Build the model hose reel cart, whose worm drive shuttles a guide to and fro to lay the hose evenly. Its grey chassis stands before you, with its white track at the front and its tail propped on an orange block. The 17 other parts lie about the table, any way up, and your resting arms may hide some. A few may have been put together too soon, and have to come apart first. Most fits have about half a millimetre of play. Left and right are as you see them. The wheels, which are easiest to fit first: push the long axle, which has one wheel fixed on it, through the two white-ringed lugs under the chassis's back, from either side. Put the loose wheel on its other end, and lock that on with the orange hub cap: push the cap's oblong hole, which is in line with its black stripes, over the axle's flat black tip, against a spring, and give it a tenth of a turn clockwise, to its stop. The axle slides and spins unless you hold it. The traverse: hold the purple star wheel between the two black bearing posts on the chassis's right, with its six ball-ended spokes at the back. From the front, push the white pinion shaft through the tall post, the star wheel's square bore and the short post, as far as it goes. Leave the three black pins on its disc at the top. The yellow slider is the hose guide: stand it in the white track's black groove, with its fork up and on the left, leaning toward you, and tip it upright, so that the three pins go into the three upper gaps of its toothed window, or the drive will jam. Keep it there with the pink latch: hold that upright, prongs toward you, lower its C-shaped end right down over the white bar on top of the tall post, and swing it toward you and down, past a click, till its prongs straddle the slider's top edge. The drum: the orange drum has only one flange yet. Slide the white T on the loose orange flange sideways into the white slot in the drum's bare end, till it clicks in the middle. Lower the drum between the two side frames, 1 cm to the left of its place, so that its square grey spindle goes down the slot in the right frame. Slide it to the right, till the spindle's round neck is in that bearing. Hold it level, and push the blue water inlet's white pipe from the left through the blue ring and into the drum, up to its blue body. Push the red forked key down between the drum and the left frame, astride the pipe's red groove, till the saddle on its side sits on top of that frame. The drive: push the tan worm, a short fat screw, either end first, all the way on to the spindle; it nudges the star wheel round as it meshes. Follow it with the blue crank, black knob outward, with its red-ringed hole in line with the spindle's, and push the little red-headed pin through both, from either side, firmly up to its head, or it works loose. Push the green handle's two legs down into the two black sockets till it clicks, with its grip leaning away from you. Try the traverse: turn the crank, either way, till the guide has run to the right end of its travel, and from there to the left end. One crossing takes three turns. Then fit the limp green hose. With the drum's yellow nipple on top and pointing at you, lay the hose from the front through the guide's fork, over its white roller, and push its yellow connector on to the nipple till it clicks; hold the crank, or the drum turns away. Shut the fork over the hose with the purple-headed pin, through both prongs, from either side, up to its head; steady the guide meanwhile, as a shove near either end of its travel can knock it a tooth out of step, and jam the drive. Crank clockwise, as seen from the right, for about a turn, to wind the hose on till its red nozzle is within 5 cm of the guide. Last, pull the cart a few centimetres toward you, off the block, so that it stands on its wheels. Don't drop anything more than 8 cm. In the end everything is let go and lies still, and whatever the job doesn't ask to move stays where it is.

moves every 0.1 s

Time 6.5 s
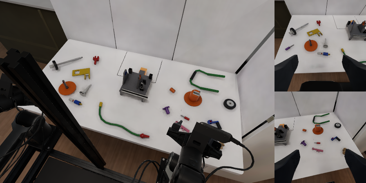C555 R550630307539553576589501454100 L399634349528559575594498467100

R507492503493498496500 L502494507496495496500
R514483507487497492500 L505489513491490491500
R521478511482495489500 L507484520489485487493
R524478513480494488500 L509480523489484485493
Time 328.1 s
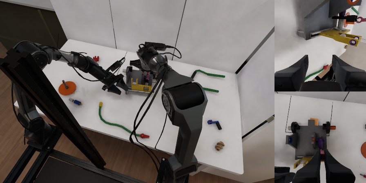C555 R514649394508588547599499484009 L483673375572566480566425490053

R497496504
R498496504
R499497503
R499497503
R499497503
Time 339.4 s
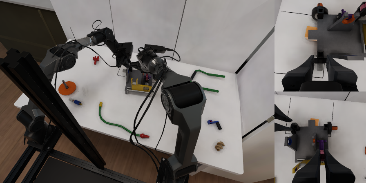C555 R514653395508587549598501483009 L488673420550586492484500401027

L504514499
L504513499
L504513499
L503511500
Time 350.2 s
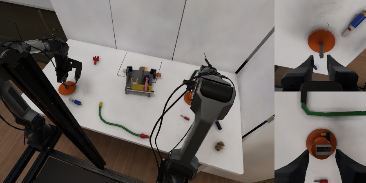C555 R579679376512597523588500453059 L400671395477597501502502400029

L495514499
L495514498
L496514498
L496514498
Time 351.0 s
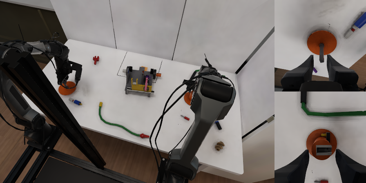C555 R579679376512597523588501453059 L399675395477597502502502400029

L498505498
L498505498
L498504498
L499503499
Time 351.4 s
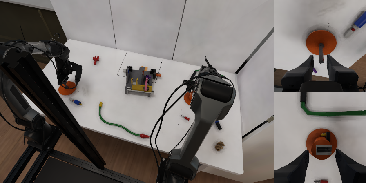C555 R579679376512597523588501453059 L398676394476597500502501400029

hold
hold
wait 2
R501509502
R502519504
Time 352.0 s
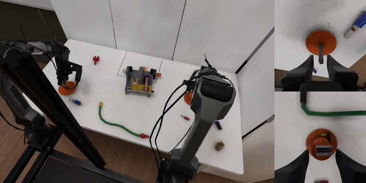C555 R579681377512597523588501453059 L398677395476597500502501400029

R502524505
R503525504
R503520504
R503516504
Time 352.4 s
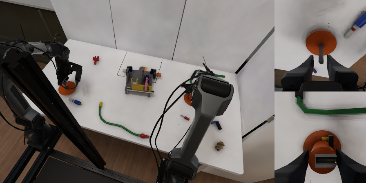C555 R579688378511597523588501453059 L398677395476597500502501400029

R502509503
R502504502
R502500502
R502499502
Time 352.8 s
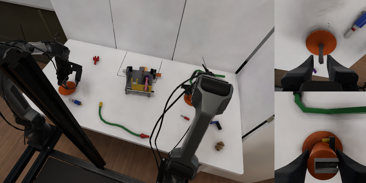C555 R579690378511597523588501453059 L398677395476597500502501400029

R502499501500499499460
R502499501500499499460
R502499501500500499460
R501499502501500499460
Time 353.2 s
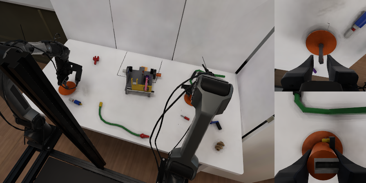C555 R580690378511597523588501453048 L398677395476597500502501400029

R501499501501500500460
R500483501
R500468501
R499470501
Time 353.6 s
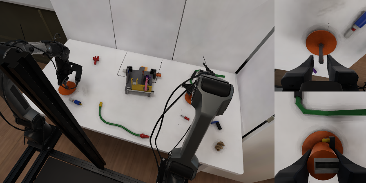C555 R580688378512597522588500453048 L398677395476597500502501400029

R499479501
R498491500
R498495499
R498495499
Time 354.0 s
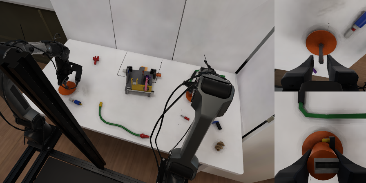C555 R580684378512597523589500453048 L398677395476597500502501400029

R498495499
R498496500
R499497500
hold
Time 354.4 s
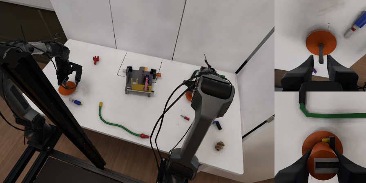C555 R580683378511597523588501453048 L398677395476597500502501400029

hold
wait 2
R486501495500499500490 L502491500
R472502490500497500490 L505482500
R461503486500496500490 L507475500
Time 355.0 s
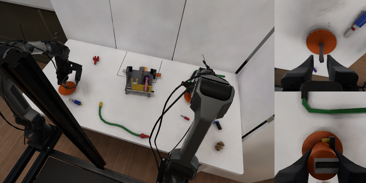C555 R577682376511597523589501453048 L398676395475597500502501400029

R456504486500495499490 L508471499
R457503486500496499490 L509472498
R459503486501496499490 L509474498499499499500
R460503486501496499490 L506482498499494499500
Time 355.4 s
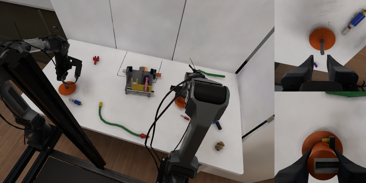C555 R563683371510597522591501458048 L400668395474597501503502400029

R459504486501496500490 L504489498499490499500
R459504486501496500490 L502494498499487499500
R459503486501496500490 L501497499499485499500
R458503485501496500490 L500500499499484499500
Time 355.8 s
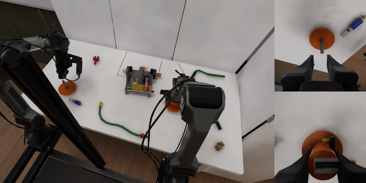C555 R550683366509597523592501462048 L401666396475597498513502401029

R459503485501496500490 L500501499499484499500
R459505485501496500490 L499507499499486499500
R462505485501496500490 L498511498499489499500
R467505487501497500490 L498512498499492499500
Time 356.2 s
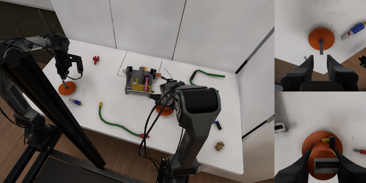C555 R536684360508597524594501466048 L399668395475597493529501404029

R477507491 L498516498499495499500
R485509494500498500490 L497518497499497499500
R490510496 L497518497
R492510496 L498516497
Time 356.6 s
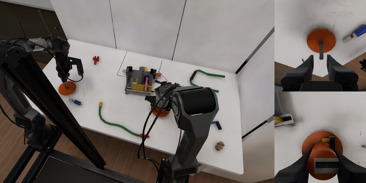C555 R531685359508596525594501467048 L398674395476597492531500405029

R493511496 L498513498
R495512496 L499508499
R497513496 L499504499
R498514496
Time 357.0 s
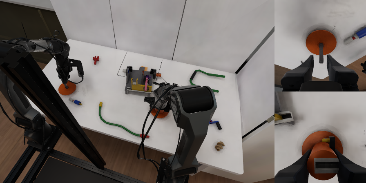C555 R530687359508596525594501467048 L398676395477597492532500405029

R498515497
R498513497
R498510497
R498508497
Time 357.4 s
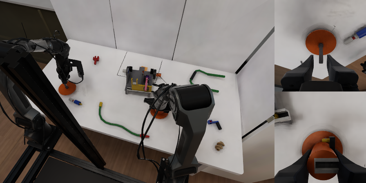C555 R530689359508596525594501467048 L398676395476597492532500405029

R498507496
R498506496
R498505497
R498503498
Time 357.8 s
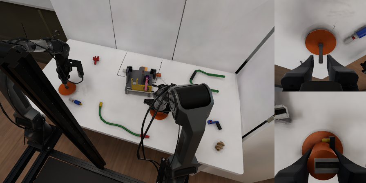C555 R530690358508597525595501468048 L398677395476597492532500405029

R499502499
R499502499
R499502499
L499507499
L497514499
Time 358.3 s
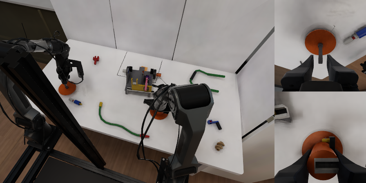C555 R530690358508597525595501468048 L398677394477597492532500405029

L496520498
L495522498
L494522499
L494522499
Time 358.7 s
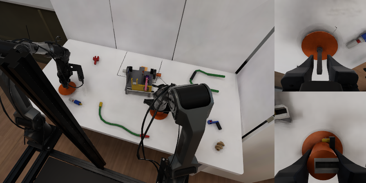C555 R530690358508597525595501468048 L397683393477597492533500406029

L496515500
L498508500
L499503501
hold
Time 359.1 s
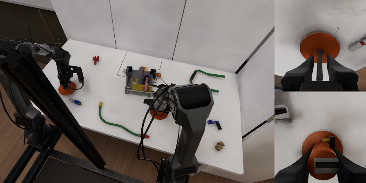C555 R530690358508597525595501468048 L396687393477597492533500406029

L499501500500501501471
L499501500500501501471
L499501500500501501486
L499501499499500500492
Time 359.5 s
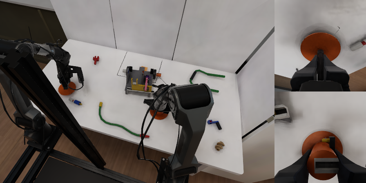C555 R530690358508597525595501468048 L396687393477597492532500405009

L500500499500500500492
L500500499500500500492
L501485499
L501470499
L501471499
L502479502
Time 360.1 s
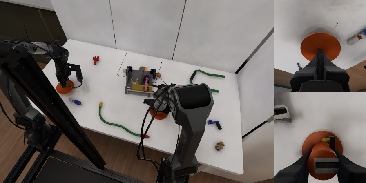C555 R530690358508597525595501468048 L395682393475597492533500405009

L503489502
L503492502
L503492502
L503493502
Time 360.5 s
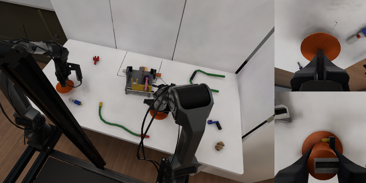C555 R530690358508597525595501468048 L395681393476597492533500405009

L503494502
L502496501
L501498501
hold
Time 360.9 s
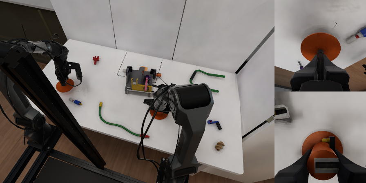C555 R530690358508597525595501468048 L395680393476597492533500406010

hold
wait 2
R499501499500500500524 L513498495507504499492
R499501499500500500524 L526496490515507497492
R500501499499500500520 L535495487521509496492
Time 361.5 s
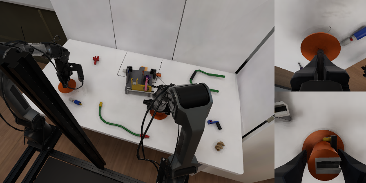C555 R529691358507597525595501468068 L399678391477597498530505405010

R502498500 L537496488523509496492
R502482501 L537495489524508496492
R501467501 L537495489524508496492
R501470502 L525497494517505496492
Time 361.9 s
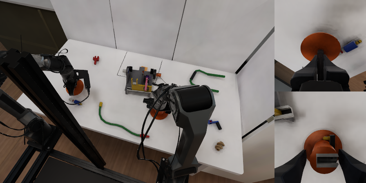C555 R529688358507597524595501468070 L411677387482595524520528406010

R500466501 L525497494517505496492
R500462501 L530495491519507496491
R488459503501504503495 L536494488522508495491
R476463503500508505495 L537494488523509494491
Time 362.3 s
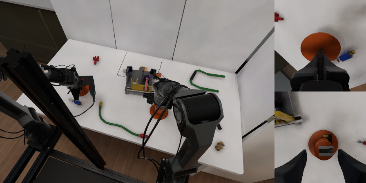C555 R529677358508597524594501467069 L420675384487589544514546412010

R478475502499507505500 L526496492516506495491
R473481501498510506489 L522496493514505496491
R467484500497512508490 L520496492514505498491
R463484500497513509495 L520497491515505499491
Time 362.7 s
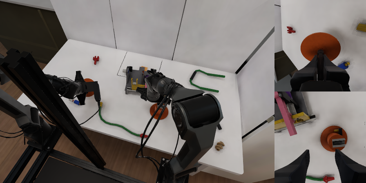C555 R518670359503598522590507457056 L431672380497578562511562422010

R466488500495516510500 L525497490518506498491
R471491501494519510500 L529495488521507498491
R478494503493522511494 L533494487523507497491
R483495504492523511494 L534492487524508496491
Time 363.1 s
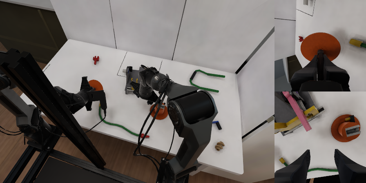C555 R509668360497598518580513442054 L440671377503565576507575435010

R485496505491522511495 L522494492516505497491
R485496505491522511500 L512496498509503498491
R485495506491522511500 L504498501504501499491
R485494507491522511500 L501499501
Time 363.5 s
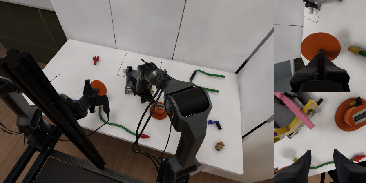C555 R502668362487599510560516422049 L445670375508555583506583444010

R484493508491522512495
R484492508490521512495
R483492508490521512500
R482491508489521512500
